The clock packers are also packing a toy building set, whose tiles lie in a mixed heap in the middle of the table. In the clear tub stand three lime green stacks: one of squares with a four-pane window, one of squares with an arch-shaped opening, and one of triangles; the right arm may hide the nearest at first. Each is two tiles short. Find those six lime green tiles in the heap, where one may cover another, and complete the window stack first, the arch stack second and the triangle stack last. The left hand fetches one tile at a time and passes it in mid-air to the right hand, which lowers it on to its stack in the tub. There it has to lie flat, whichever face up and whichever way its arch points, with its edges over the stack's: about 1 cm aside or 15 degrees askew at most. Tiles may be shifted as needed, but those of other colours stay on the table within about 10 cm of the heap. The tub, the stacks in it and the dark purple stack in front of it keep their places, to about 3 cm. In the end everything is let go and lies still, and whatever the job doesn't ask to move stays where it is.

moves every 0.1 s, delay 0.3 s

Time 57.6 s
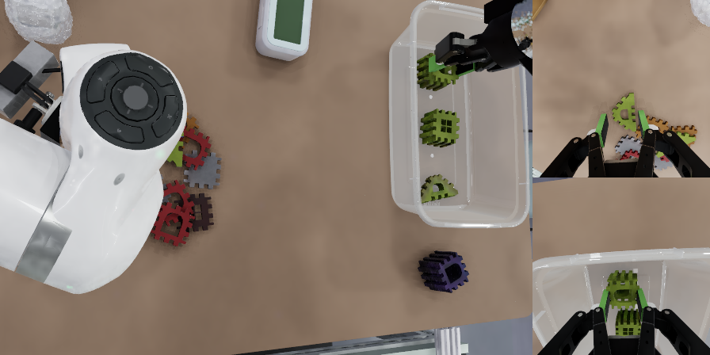C568 R643670316500600500600500497047e681574206 L510679272500600500553500585053e470554176

R500505501 L501505500
R500503501 L501503500
hold
hold
hold
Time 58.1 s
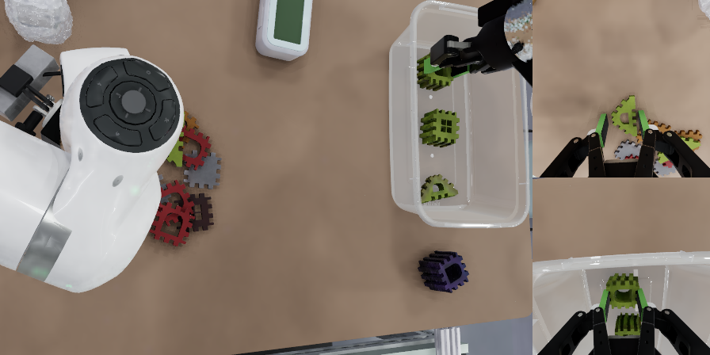C568 R643673316500600501600500497047e681574207 L510681272500600500553500585053e470555177

hold
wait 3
R500500499500500501540 L500500500500500500460
R500500500500500501540 L500500500500500500460
R500500499500500500540 L500500500500500500460
R500499499500500500533 L500500499500500500460
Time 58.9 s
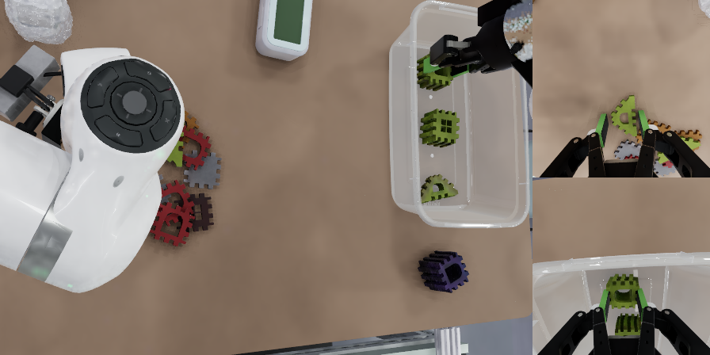C568 R643673316500600501600500496047e681574207 L510681272500600500553500585051e470555177

R500487500500500500524 L500488499500500499460
R500476501500500500515 L500476500500500499460
R500457499500501501506 L510460499499503497490
R499447498499501503500 L520453498499506495490
R499443496499502505500 L536459497500510490490
